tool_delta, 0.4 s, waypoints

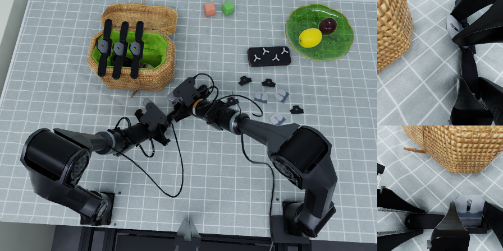R -24 836 353, -47 72 51, 73 -2 69, 44. L -76 864 286, 50 71 49, 69 2 -73, 24. Camera 878, 0 95 30, 100 0 0

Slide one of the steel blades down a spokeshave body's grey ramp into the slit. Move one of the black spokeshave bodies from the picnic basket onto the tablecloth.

R499502500499499500494 L500500500500500500476
